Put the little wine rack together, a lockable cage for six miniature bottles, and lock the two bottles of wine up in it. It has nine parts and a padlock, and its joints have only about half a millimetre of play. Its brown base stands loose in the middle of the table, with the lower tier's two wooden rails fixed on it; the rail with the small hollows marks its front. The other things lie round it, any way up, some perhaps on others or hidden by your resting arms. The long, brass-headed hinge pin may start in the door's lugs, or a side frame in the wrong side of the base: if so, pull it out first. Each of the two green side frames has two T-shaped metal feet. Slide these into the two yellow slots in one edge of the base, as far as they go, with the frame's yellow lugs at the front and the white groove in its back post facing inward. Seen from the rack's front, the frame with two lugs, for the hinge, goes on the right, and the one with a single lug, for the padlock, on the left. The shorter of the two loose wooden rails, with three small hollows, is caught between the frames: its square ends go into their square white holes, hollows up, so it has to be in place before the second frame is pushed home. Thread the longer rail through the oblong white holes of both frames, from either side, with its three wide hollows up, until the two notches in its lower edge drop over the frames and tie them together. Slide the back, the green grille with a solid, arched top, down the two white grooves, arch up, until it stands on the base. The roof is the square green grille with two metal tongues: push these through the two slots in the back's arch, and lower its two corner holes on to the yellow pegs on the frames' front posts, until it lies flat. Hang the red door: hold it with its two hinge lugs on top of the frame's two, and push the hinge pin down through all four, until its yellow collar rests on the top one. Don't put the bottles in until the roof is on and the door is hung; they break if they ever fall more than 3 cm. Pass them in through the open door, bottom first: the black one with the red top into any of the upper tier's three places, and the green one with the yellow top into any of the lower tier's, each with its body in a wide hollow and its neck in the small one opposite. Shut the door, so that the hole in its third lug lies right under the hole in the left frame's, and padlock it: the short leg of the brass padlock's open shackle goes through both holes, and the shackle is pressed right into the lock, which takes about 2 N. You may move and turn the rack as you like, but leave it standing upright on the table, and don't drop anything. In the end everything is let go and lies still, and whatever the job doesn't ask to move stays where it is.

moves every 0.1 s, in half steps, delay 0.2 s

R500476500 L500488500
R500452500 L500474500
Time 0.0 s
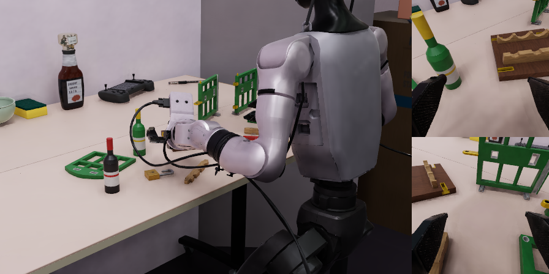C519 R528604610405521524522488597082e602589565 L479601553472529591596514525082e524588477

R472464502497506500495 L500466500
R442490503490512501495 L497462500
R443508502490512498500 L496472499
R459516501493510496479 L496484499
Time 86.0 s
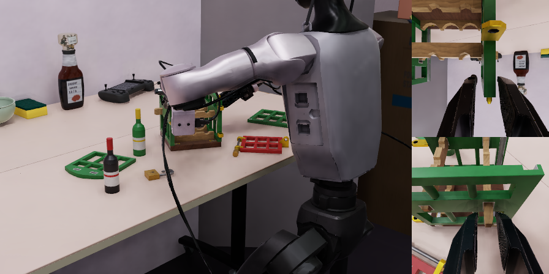C519 R506597594418553478473498596018e582577587 L479588568474550583404498471020e491554484

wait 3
R511492503 L507488479
R524484505 L513476459
R530478505 L515474452500498497500
R530474502 L513476462500498494500
R517482500 L489498469496486490500
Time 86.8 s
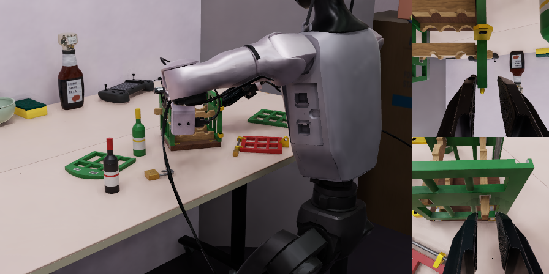C519 R509595596419554479474497596018e584577587 L479585561472551581405496469020e492550480

R506490497 L469516471490476487500
R500496494 L452532468486468483500
R499498496 L440538461481464483500
R499498496 L438540459481462483500
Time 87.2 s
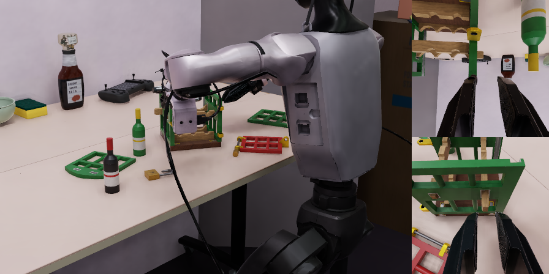C519 R512593596418554479474497596018e587576588 L476586556466557575409501459020e494547477

L440544458481462480500
L441546457481462480507
L441546457479460481507
L441544457479460481508
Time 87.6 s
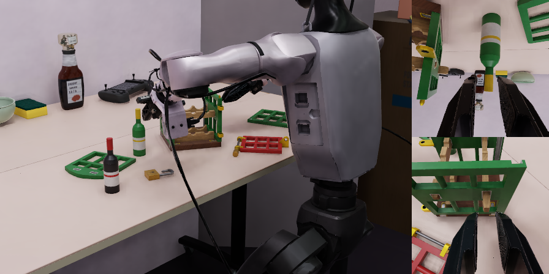C519 R511593596418553478473498596018e587576588 L465592549457568560421504439023e493548479

L441546454479462481500
L444542454481464483500
L453538460482468484500
L462530467486474486500
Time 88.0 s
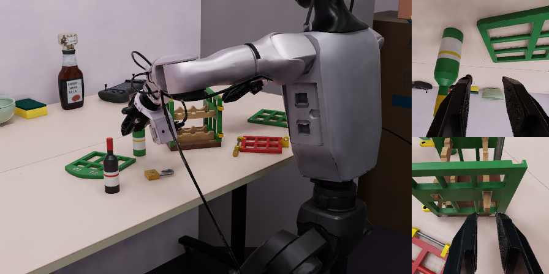C519 R511593596418553478473498596018e587576588 L454599543453578541437503422030e491550482

L478520477490484490500
L481518480493486493500
L483516483493488493500
L482516484493488493500
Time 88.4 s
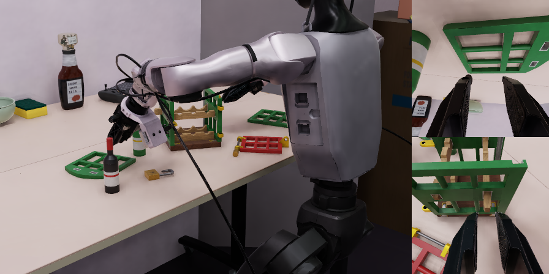C519 R511593596418553478473498596018e587576588 L449603539453583531447502415030e490552486

L486514486494490494500
L487512487494490494500
L489510488494492494500
L489510488494492494500
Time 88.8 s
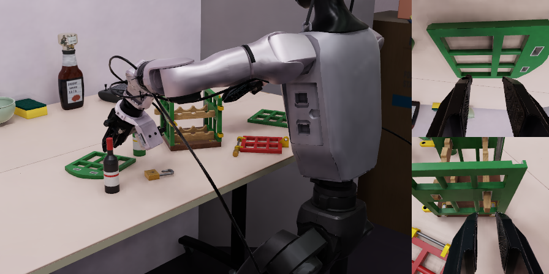C519 R511593596418553478473498596018e587576588 L446605537454585525453500412030e489552488

L490512487496492496500
L494510491497494497500
L499504496
hold
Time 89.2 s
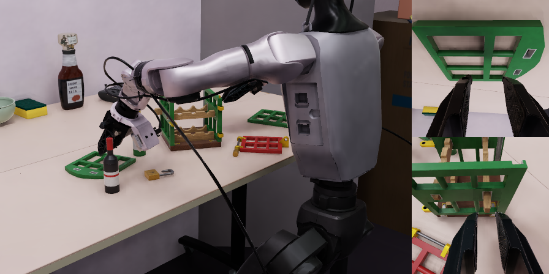C519 R511593596418553478473498596018e587576588 L444606535454586521457499410030e489553489

hold
hold
L494514503
L489524505
L486524503
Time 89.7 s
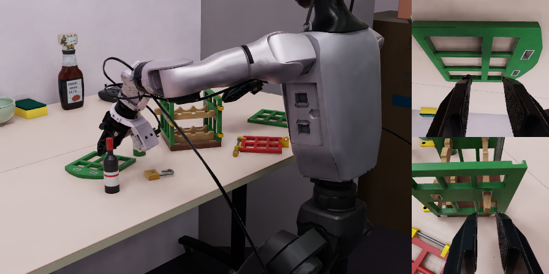C519 R511593596418553478473498596018e587576588 L444607535455587521458500409030e489553490

L484520498
L487516498
L489516500
L490510498
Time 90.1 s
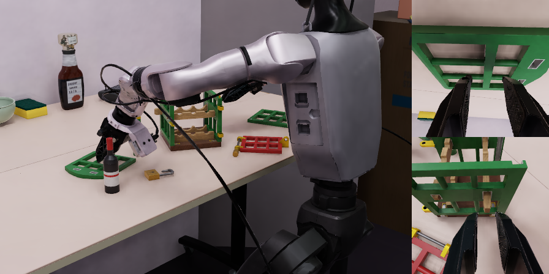C519 R511593596418553478473498596018e587576588 L443611536456587521458500409030e489555493

L489510500
L489510500
L489514500
L492508497
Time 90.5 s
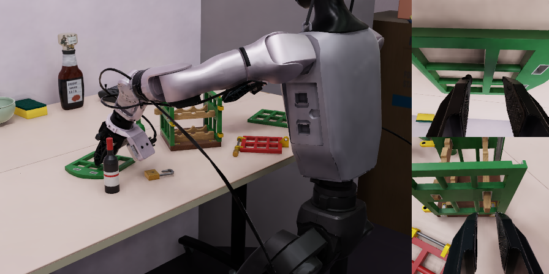C519 R511593596418553478473498596018e587576588 L442613537455587521458500409030e489556495

L494504497
L496500499497500500470
L496500499497500500470
L497502497497500500484
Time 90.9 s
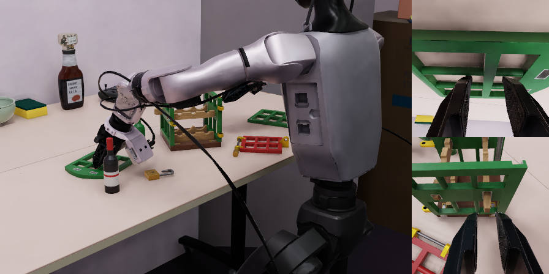C519 R511593596418553478473498596018e587576588 L441614537455587521458500409016e489557496

L499502496499502501492
L500502497499502501491
L499502496499500501491
hold
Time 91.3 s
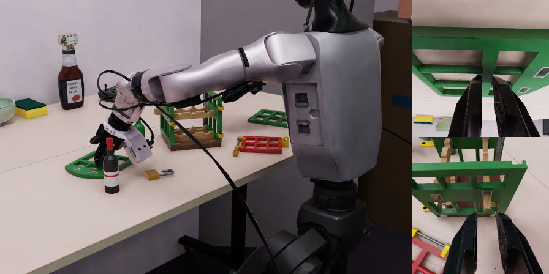C519 R511593596418553478473498596018e587576588 L440614537455587521458500409010e489557496

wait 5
R503482494503502517500 L503480497
R504464487505506531500 L507460496500498497491
R505448482506508544500 L521456499506494492491
R503440483509508547500 L531460512513492487491
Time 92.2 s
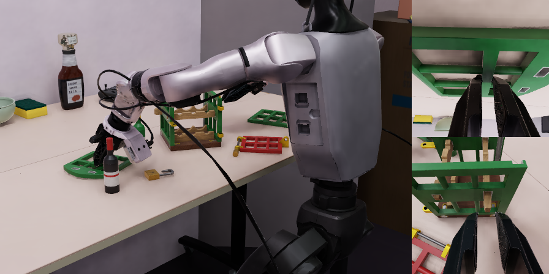C519 R512592595415548480475497597018e589578586 L440612534454587517459496409010e489556494

R505440485509508547500 L544460508517486483491
R505442485511508545500 L552456502517482481491
R506446483509508544500 L562446504522478476491
R506448483509510541500 L568438510525478474491
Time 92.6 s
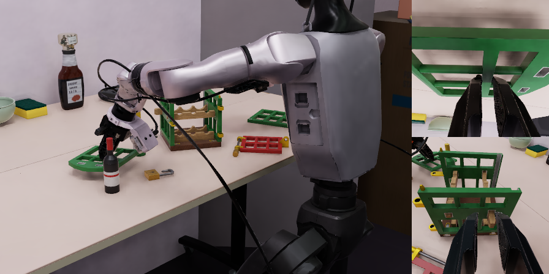C519 R513583592404523486483487598018e594584578 L446607531459590516467502406010e489552489

R504462487509506530500 L554450512522484479491
R506464486509506530500 L556448512520484475491
R507462485509508536500 L564444508520480469491
R510456479509510541500 L569438508522476462491
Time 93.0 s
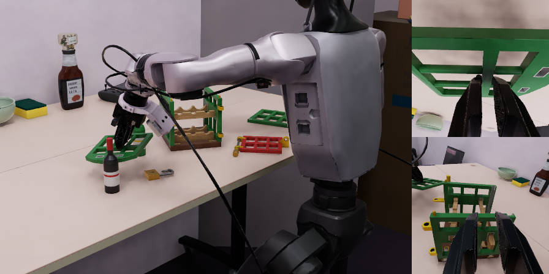C519 R514575590400502491490482598018e596588571 L456599529469593519480513403010e492548481

R510452479511510543500 L570440515522476459491
R510450476511508543500 L566440525521478458491
R508454473511506543500 L562438527519478459491
R508458473509508541500 L556438532519478459491
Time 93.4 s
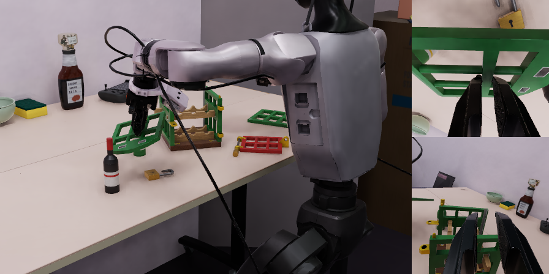C519 R515566588403476497503477597018e596591564 L467591528486596523500523403010e493543478

R509458472508508540500 L552438531519476459491
R509458469508506540500 L549442536519476459491
R509460469509506541500 L546444539519476459491
R505476476505502526500 L542446543518476458491
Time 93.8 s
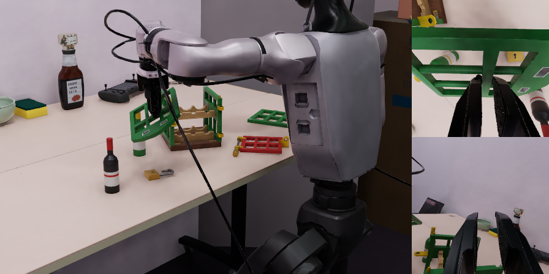C519 R517558585412452502516475595018e592593558 L475582532505595529520528406010e493541478

R500490480504500510500 L539448543516476459491
R497500483 L537450545516476459491
R497502483 L533450543516474459491
R497502483 L530450546516476459491
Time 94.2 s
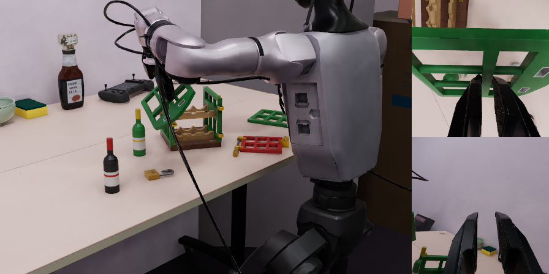C519 R518555584418442504522475594018e590594555 L482575539521590538541527413010e492541481

R499502484 L527450546516476459491e494488517
R497500489 L526452547516474459491e495488515
R499500493 L526462544515474458491
L526466547513474456491
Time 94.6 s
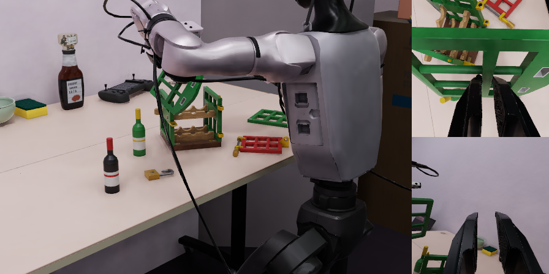C519 R518555583418442502521474594018e590594555 L487567546534581549559522422010e491541484

L522462548515474458491
L519460551516474459491
L517460553518474461491
L516460554518474461491
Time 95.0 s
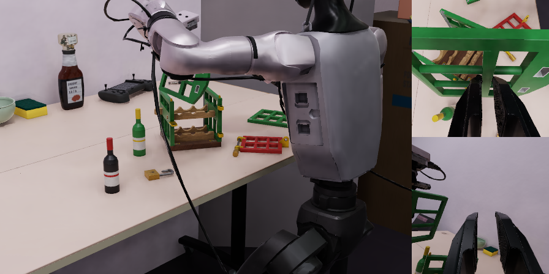C519 R517555582418443502520474594018e590594555 L491564553544569558575509434010e490541487

L515462555518474461491
L513464557518474461491
L513466557518476461491
L513466560516476462491
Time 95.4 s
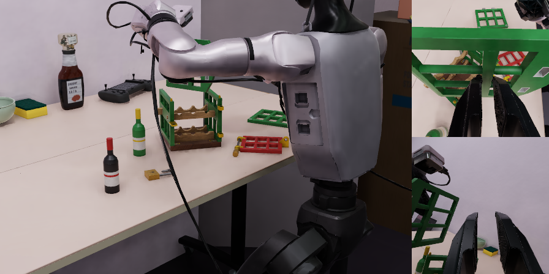C519 R517555582418443502520474594018e590594555 L493561563546554570585494448010e488544491

L516466563518474461491
L517466561518476464491
L516466554516480468491
L512466547515484475491
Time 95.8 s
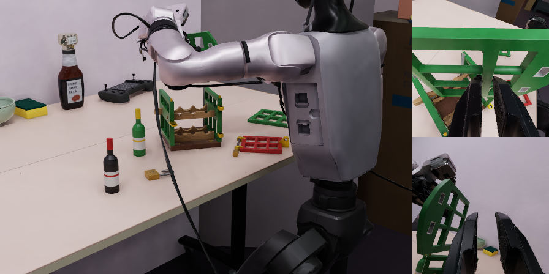C519 R517555582418443502520474594018e590594555 L495560573544540580590478462010e488548496

L508470528512490483491
L507474524512492486491
L507474524512492486491
L511474526512492486491
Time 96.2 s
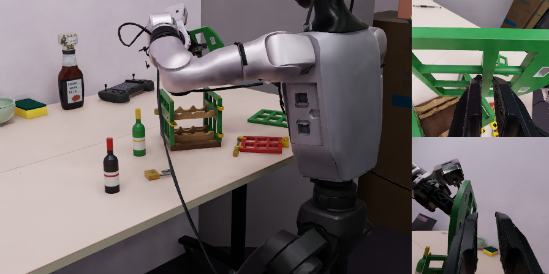C519 R517555582418443502520474594018e590594555 L496559579541533585590469469010e488552500

L508472523512494489491
L507472521512494489491
L507472521512494489491
L507470521512494489491
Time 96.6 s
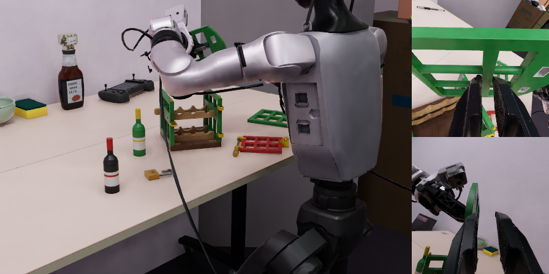C519 R517555582418443502520474594018e590594555 L497559582539529587589464473010e488554501

L507470516510496490491
L504472510510498493491
L504472507510500496491
L506474506510502496491
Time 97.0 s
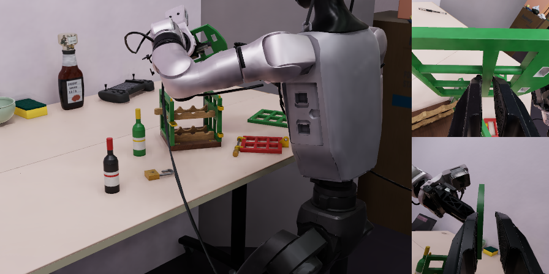C519 R517555582418443502520474594018e590594555 L498559585537527589589461475010e488555503

L504474504510502496491
L504474504509502497491
L504480504507502499491
L504486501
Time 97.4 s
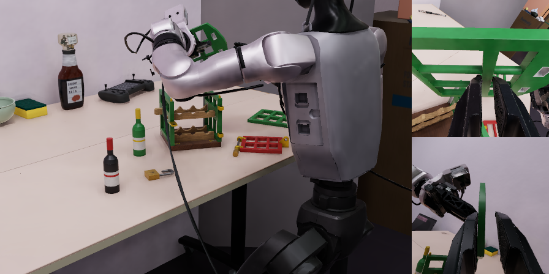C519 R517555582418443502520474594018e590594555 L498557585537525590588460474010e488555503

L503492500
L503494500
hold
hold
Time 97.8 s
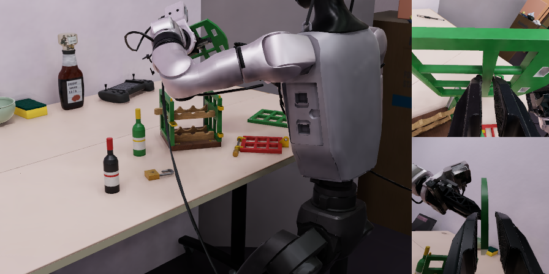C519 R517555582418443502520474594018e590594555 L498556585538523590588460473010e488555503

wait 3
R486490500
R473482501497500500500
R467480501
R469484499
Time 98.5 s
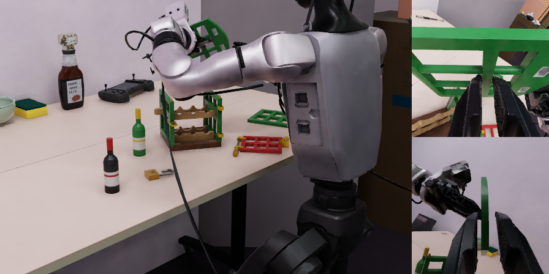C519 R516553582418442502521474594018e588594555 L498555585538522590588461473010e488555503

R472484500
R472484500
R482490501
R490498501
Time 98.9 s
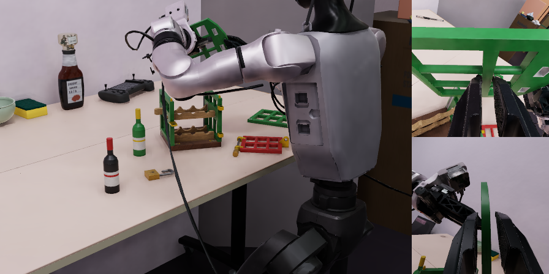C519 R511550582418442503521475595018e584594557 L498555585538523590588461473010e488555503

R496502501499500499483
R497500500500500500483
R497500500500500500493
R497500500500500500492
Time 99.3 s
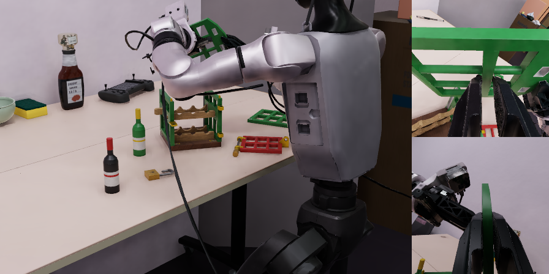C519 R510550582418443503520475595009e583594558 L498555585538523590588461473010e488555503

R497500500500500500492
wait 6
L500502500500500500514
L499502501500498500510
L497502500500498500506
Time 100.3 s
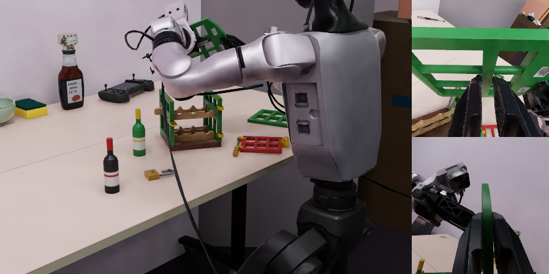C519 R509550582418443503521475595009e583594558 L498555585537522590588461473012e488555503

R503496497 L494502500
R503496497 L492498491
R503496497 L488496481
R501496499 L485496476
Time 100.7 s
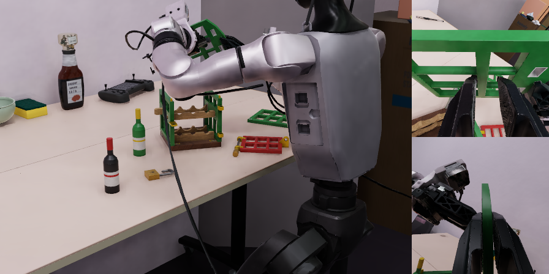C519 R509550583418443503521475595009e583594558 L498555585538522590588461473019e488555503

L486498477
L489498480
L490500481
L490500484
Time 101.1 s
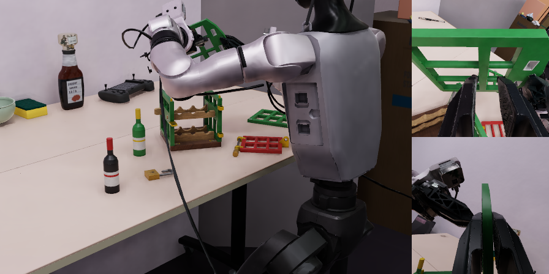C519 R509550582418443503520475595009e583594558 L497554581537522590588461473019e488554500

L490500484
L489500483
L490500487
L492502494e501506501
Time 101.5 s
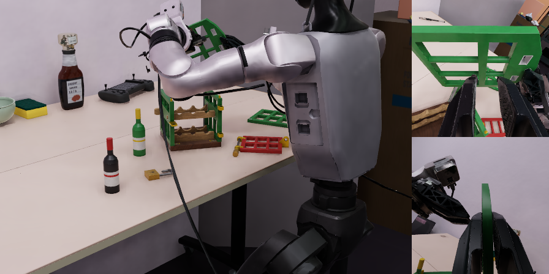C519 R509550582418443503520475595009e583594558 L496553579538522590588461473019e488554498

L494504497e501508504
L490504498
L487506498497496503500
L489508500
